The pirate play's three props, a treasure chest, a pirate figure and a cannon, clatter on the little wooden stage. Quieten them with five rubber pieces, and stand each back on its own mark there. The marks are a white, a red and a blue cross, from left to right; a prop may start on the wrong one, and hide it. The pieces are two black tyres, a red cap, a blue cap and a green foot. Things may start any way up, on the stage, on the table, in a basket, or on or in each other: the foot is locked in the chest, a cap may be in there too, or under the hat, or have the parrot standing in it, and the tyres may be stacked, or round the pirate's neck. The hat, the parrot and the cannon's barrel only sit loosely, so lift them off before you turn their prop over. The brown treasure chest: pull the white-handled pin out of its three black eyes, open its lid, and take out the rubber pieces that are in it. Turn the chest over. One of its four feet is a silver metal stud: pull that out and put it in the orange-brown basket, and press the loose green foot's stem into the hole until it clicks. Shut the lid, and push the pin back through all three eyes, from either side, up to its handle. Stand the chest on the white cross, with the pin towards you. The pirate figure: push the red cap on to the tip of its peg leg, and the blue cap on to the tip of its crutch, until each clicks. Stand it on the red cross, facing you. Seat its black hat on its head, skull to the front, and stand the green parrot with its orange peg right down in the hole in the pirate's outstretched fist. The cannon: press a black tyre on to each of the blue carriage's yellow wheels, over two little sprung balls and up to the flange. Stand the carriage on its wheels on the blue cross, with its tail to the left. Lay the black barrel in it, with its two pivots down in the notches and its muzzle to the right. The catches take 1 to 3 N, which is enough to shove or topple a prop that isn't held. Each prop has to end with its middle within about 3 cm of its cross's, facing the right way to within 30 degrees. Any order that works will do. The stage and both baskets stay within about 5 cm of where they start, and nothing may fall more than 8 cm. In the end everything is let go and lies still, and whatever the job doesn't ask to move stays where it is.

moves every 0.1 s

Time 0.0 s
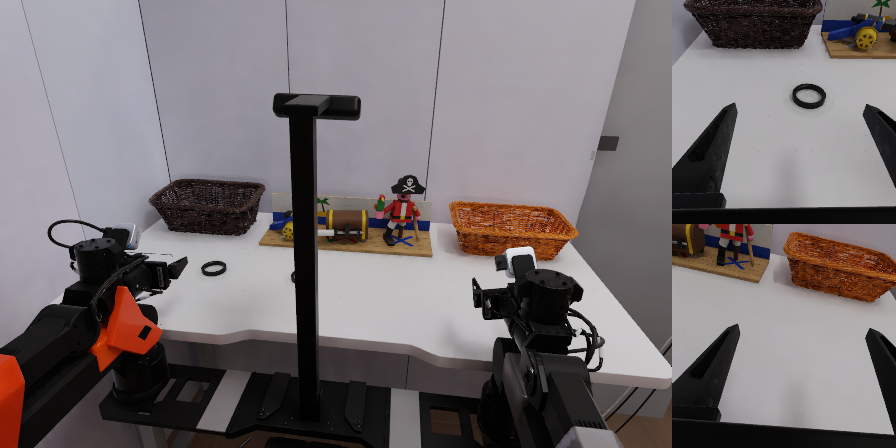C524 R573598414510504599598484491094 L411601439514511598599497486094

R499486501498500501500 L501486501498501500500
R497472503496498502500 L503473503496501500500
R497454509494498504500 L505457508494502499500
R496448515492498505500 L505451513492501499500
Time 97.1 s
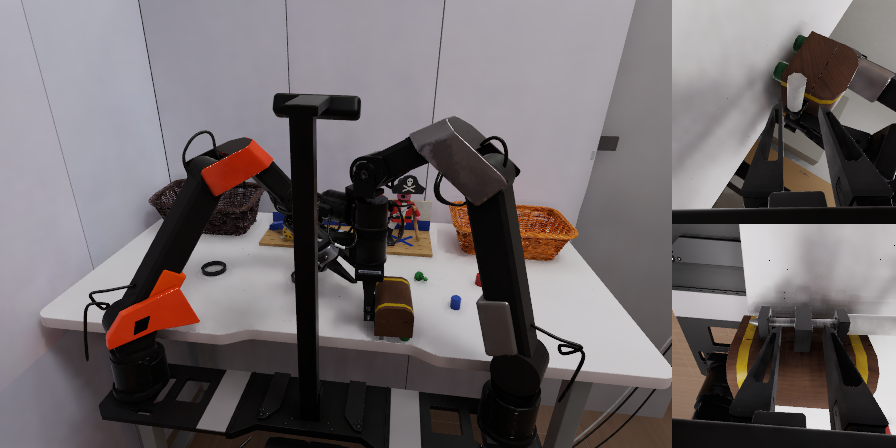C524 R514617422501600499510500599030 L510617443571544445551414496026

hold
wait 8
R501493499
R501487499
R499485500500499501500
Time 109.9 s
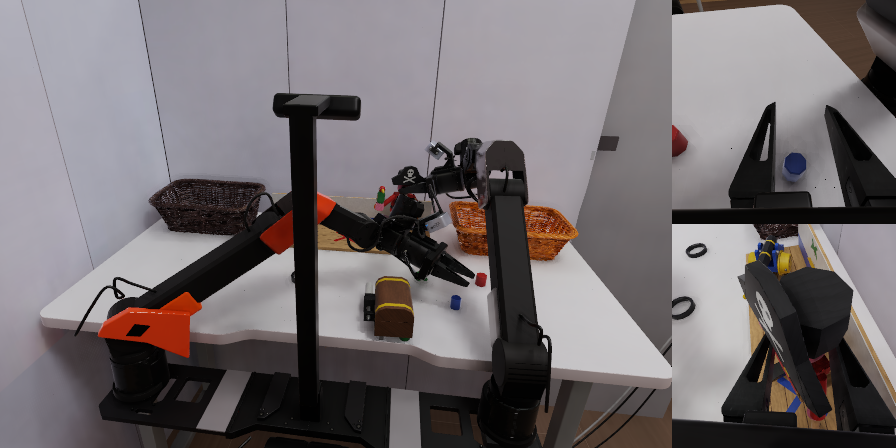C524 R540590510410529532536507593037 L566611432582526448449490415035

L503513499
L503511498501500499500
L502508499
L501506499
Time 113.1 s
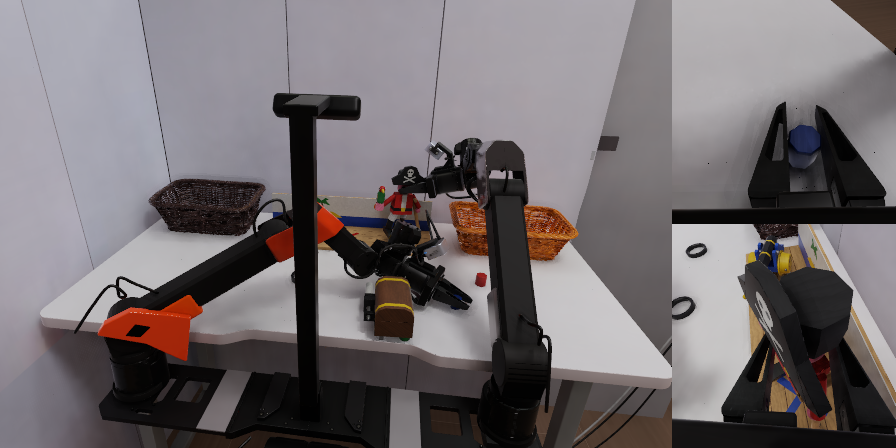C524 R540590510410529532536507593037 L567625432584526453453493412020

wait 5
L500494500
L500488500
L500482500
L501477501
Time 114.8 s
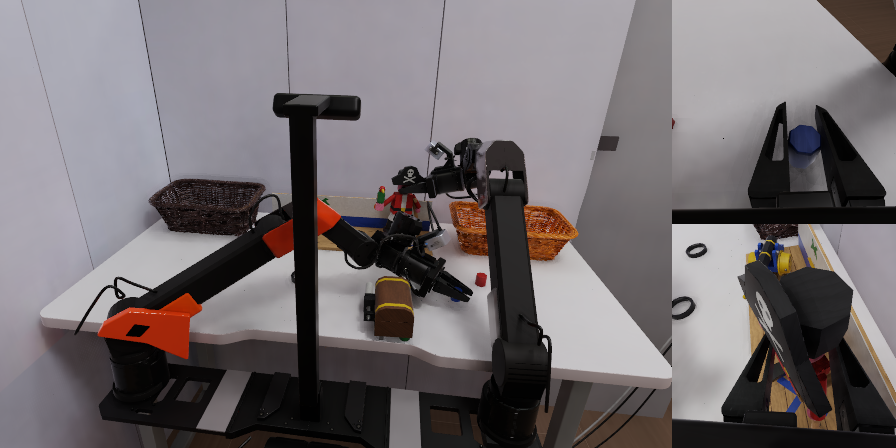C524 R540590510410529532536507593037 L567620432584527453453492412020

hold
hold
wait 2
R500492498498503498490 L502496501504499499490
R499485496497506495490 L504493503509498497490
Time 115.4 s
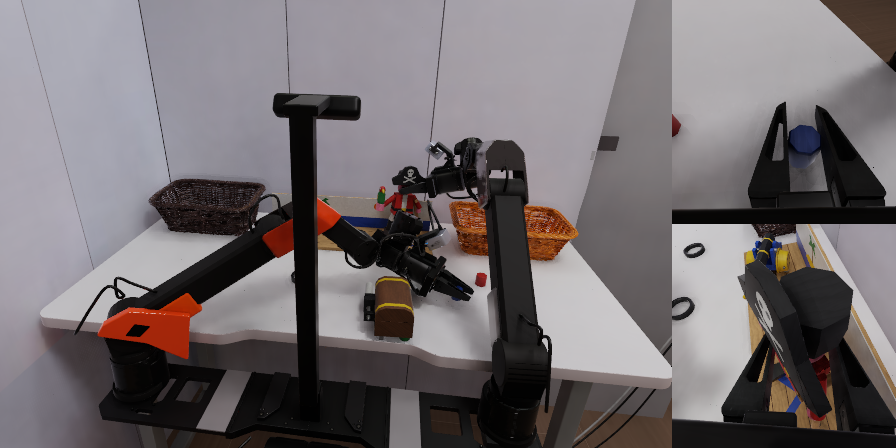C524 R541590510412532534539510592037 L567619432585528455454497411020

R498472492497510493490 L505487503514498495490
R497461488497513491490 L506484504516497495490
R498458485498514491490 L506483505517497495490
R499458483498515492490 L506483506518497494490
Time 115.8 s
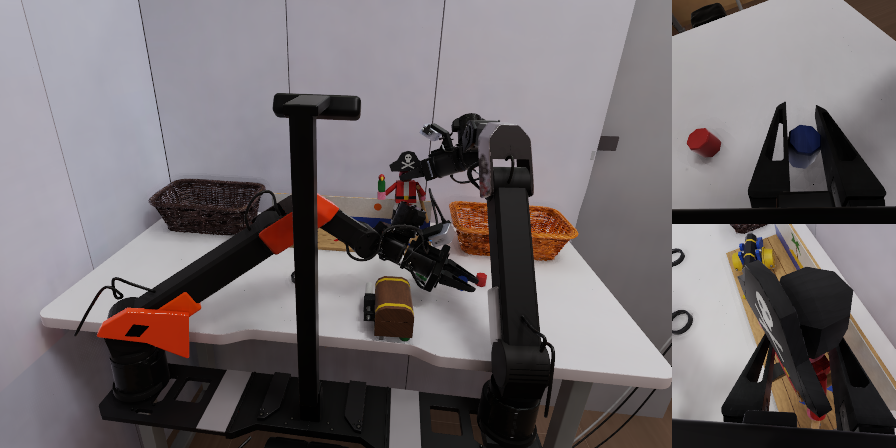C524 R541579507424545547557511582037 L570614434589530466458521412020

R501462483498517493490 L506485507519497494490
R501466482498517494490 L505486507519496495490
R501469482499517495490 L504486507518496496490
R501473483498518496490 L504486507518497496490
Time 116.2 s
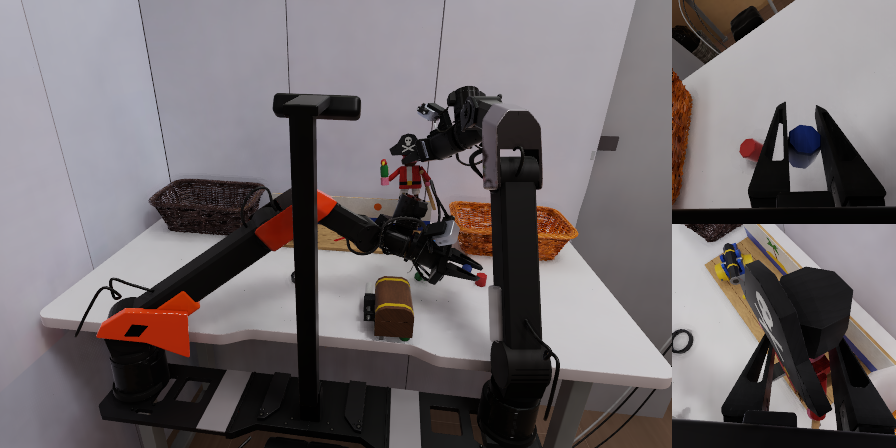C524 R542568502442553562576509564037 L572609437593531479466548419020

R501475483499518498490 L503487508518497496490
R501477483500518499490 L503488509518497496490
R502480483500518499490 L503488509519497497490
R502483483500518500490 L503488509519496497490
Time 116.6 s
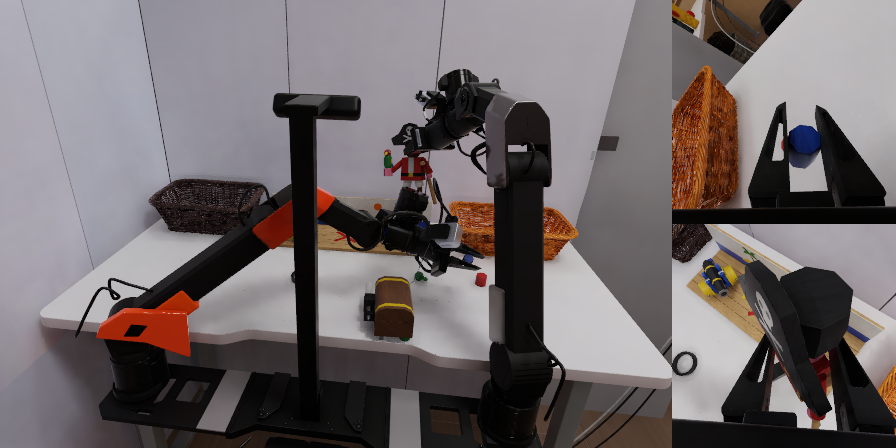C524 R543562497461556573591510541037 L573605441595530492472570434020

R502487486501515501490 L502488509518496497490
R502490488501512501490 L502489509518496497490
R502494493501506501490 L501490511519496498490
R500496496 L501492511519496499490
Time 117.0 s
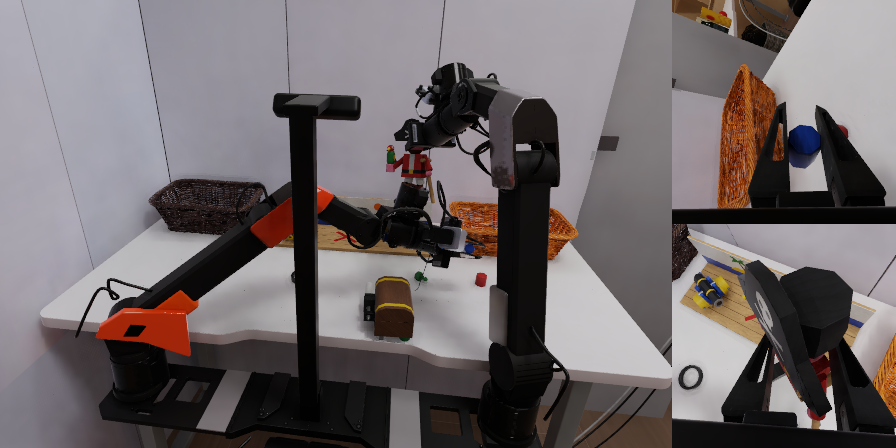C524 R543559494470556578595511529037 L574601446596527506478586454020

R501498499 L500492511518496500490
L500492511518495500490
R501498500 L499492512518495500490
R500498500 L499492511519495500490
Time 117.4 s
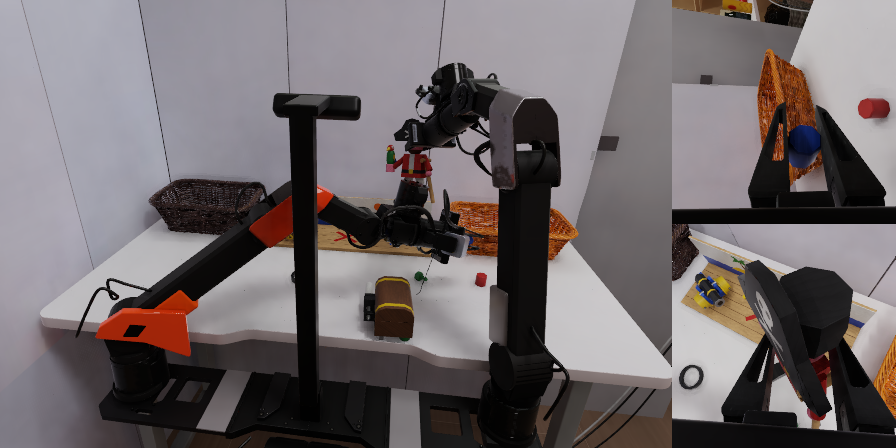C524 R543559493470555578595511529037 L574598451595523519481596478020

L498494512519495501490
L498495511518495501490
L497496512517494502490
L496496512518494502490
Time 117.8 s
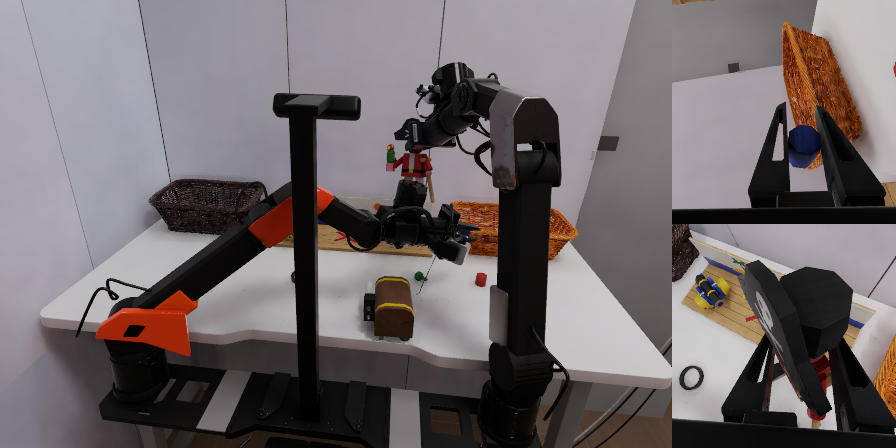C524 R543559493470555578595511529037 L573595456593518533480598503020

L496496512518494503490
L495498512517493504490
L494498512517493504490
L494500511517493505490
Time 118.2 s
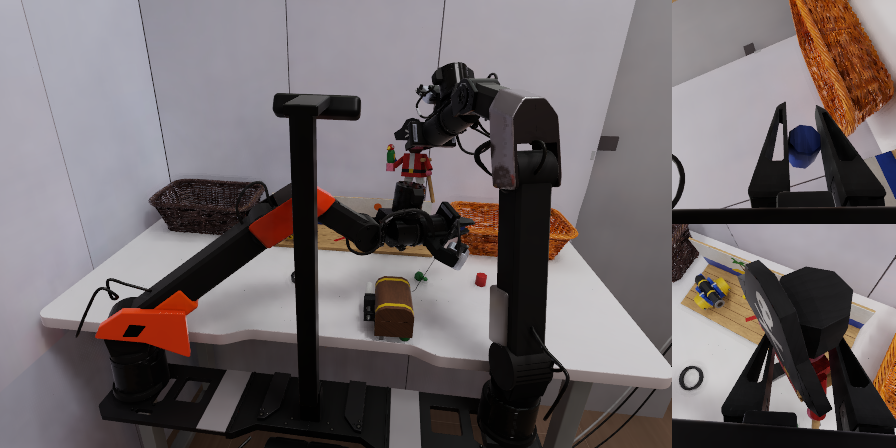C524 R543559493470555578595511529037 L571593461588512546474593526020

L493501512516492506490
L493502512516492506490
L492504512516492507490
L491506512515491508490
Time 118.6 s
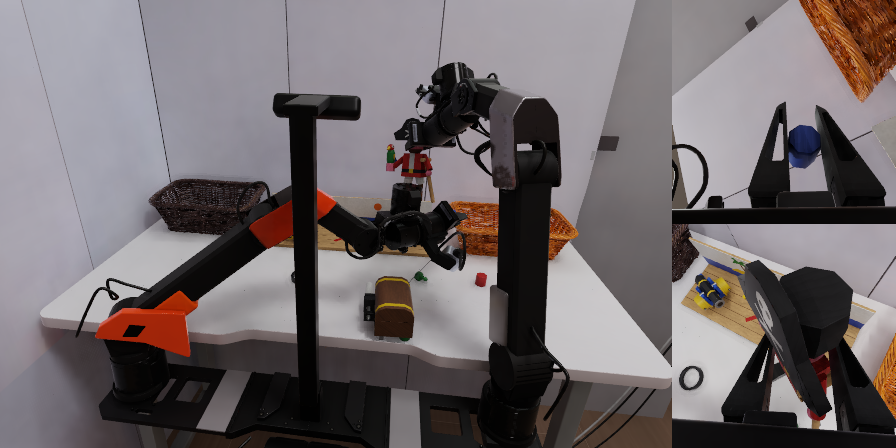C524 R543559493470555578595511529037 L568591466581506559462582544020

L490508511514491509490
L490508510514491509490
L489508511514491510490
L488509511513491511490
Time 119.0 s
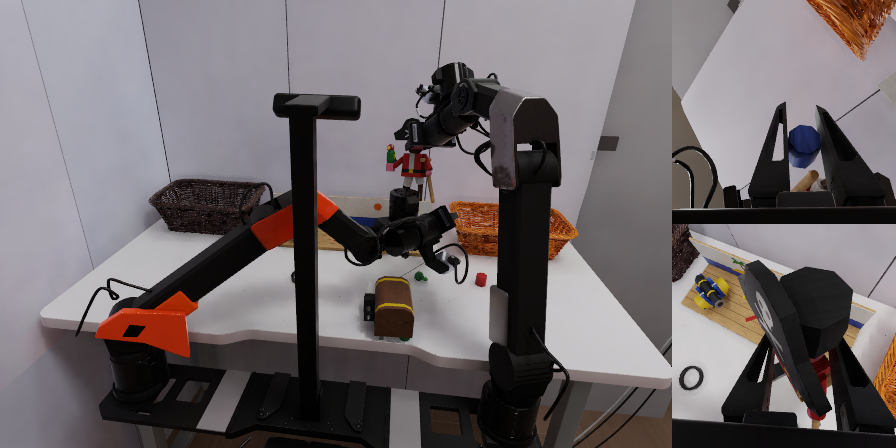C524 R543559493470555578595511529037 L563592471572502570446565554020

L488509510512491510490
L489507509510492509490
L491507507507494507490
L494504506503497505490
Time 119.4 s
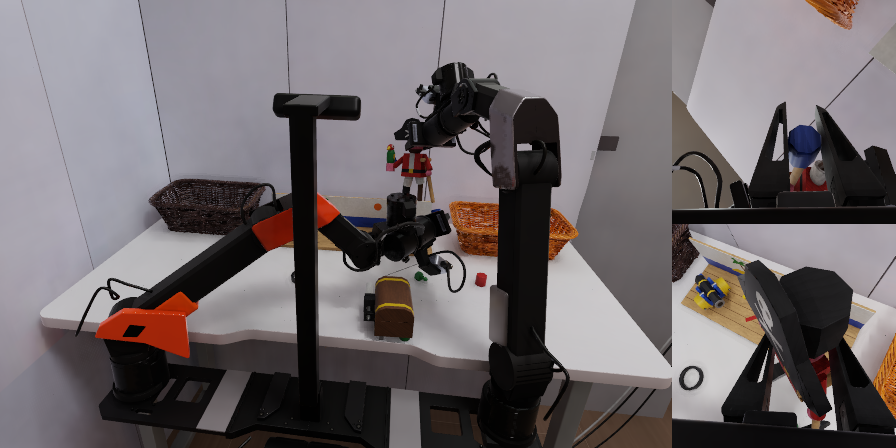C524 R543559493470555578595511529037 L560593474564499576435552555020

L496501506501498503490
L497498506
L497496505501499501490
L496493506502499501490
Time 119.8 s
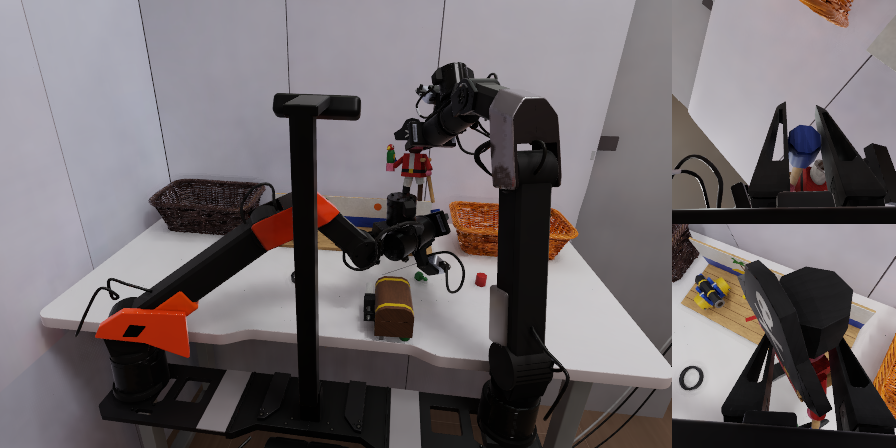C524 R543559493470555578595511529037 L559593474564500577433549556020

L496494506
L497497505
L499500503
L499501502
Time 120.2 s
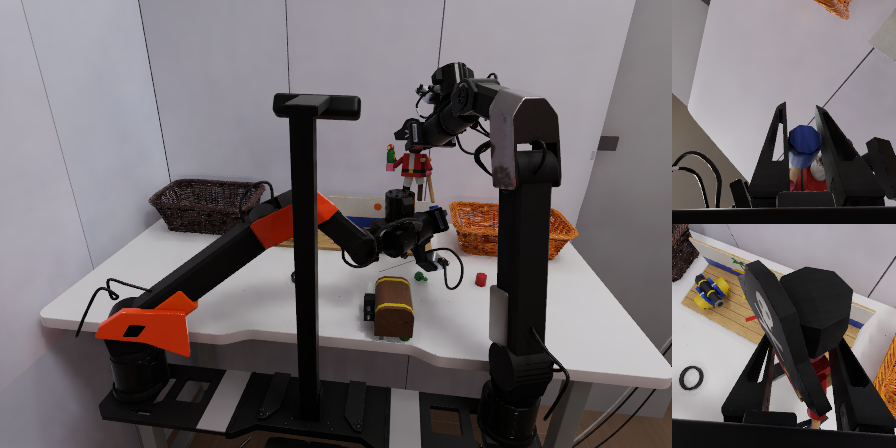C524 R543559493470555578595511529037 L558591475563499578432548555020

L499501502
L499501502
hold
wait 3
L500498503
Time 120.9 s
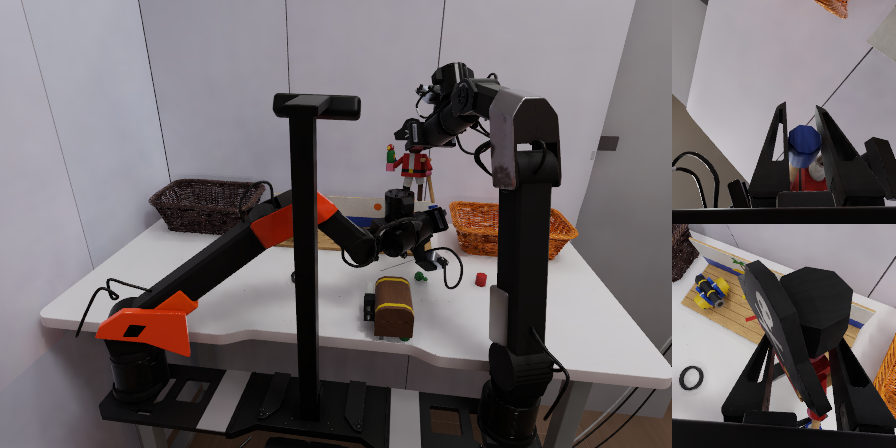C524 R543559493470555578595511529037 L558591476563500578432548555020

L500495506
L499493506
L500493504
L500493502
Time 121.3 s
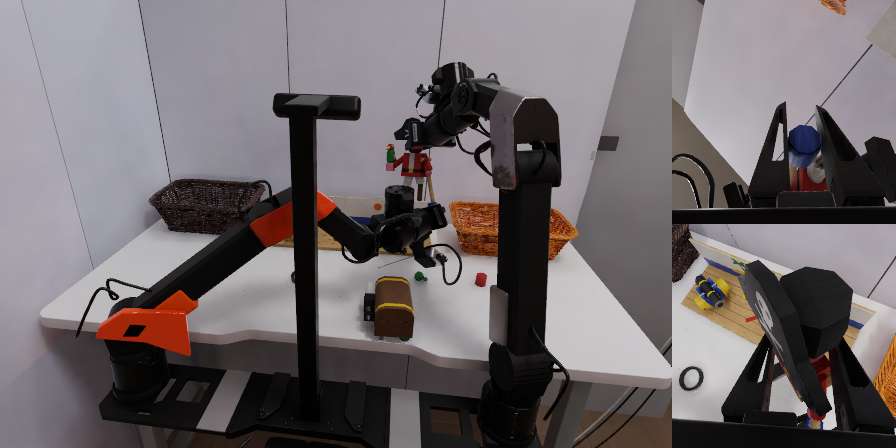C524 R543559493470555578595511529037 L558590478563500578431548555020

L499491503
L499490504
L498488505
L498486506
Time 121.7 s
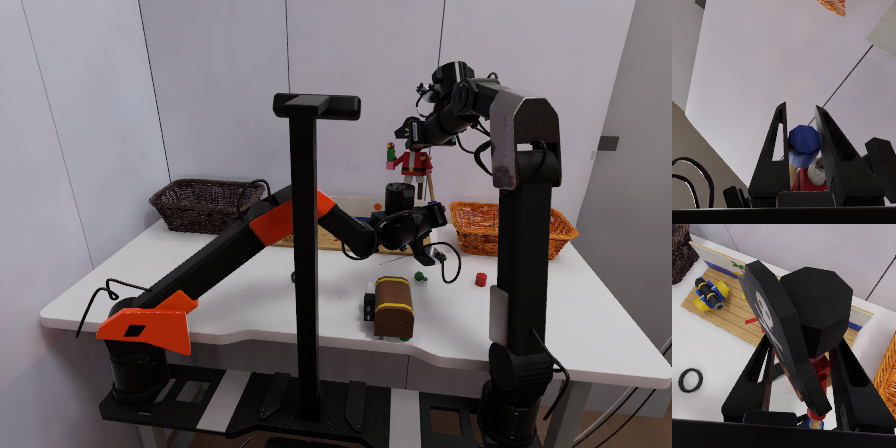C524 R543558494470554579595510529037 L558590478563502578431547555020

R500502500 L497484506
R500503499 L497482507
R500503499 L496481507501499497490
R500503499 L496482506501499497490
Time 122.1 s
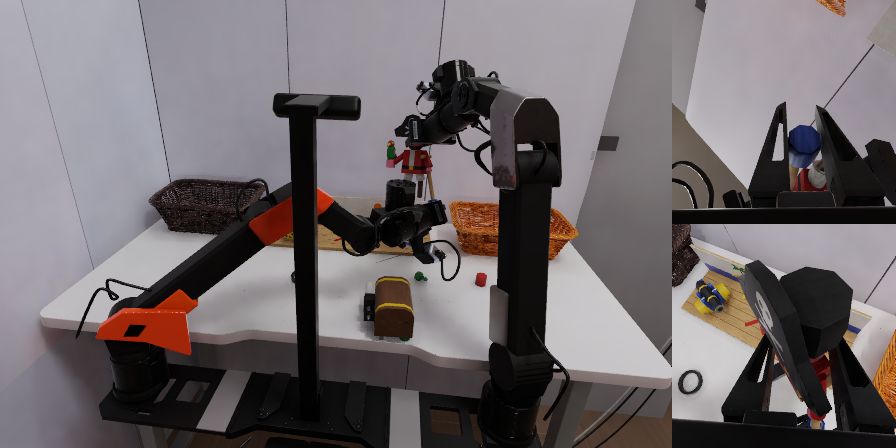C524 R543557494470553580595510529037 L558589479563504577430546555020

R500504499 L496483506502499496490
R500504499 L496484506502499496490
R500504499 L496484506501498495490
R500504499 L496484506501498495490
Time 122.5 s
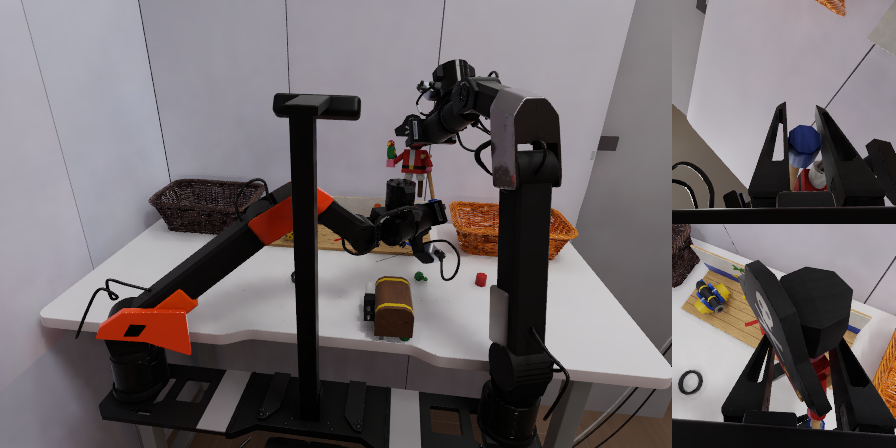C524 R543557494470553580595510529037 L558589479564504577430545555020

R500504499 L497484505502499496490
R500504499 L497485505501499496490
R500503499 L496487505501499496490
R500504499 L496489504501499497490
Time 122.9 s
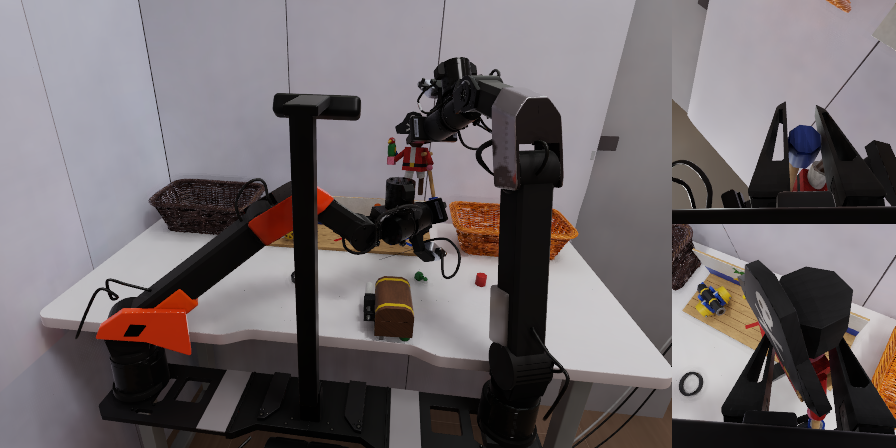C524 R543555494470551580595510529037 L558588479564503577431546556020

R499505499 L496491504
R500505499 L497492504
R500505499 L497492503
R500506499 L497493502
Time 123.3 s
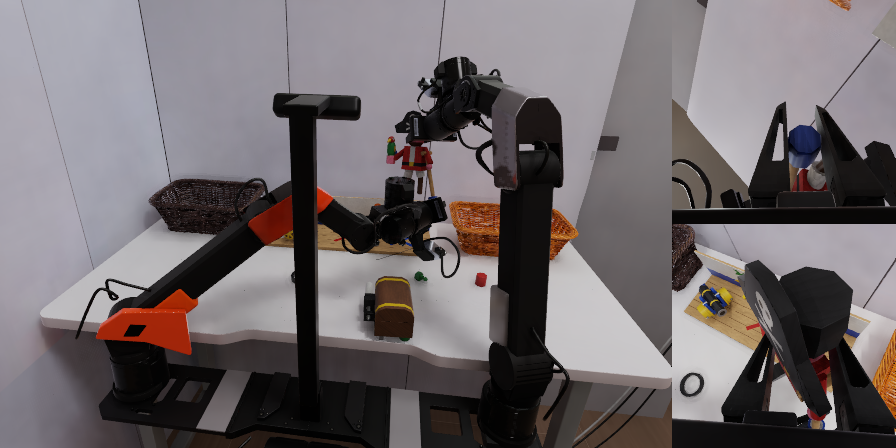C524 R543555494470550581595510530037 L558587479564502577431546556020

R500506499 L498494502
R501507499497501499490 L499495502
R502508499497501499490 L499496501
R502510499496501499490 L499497501
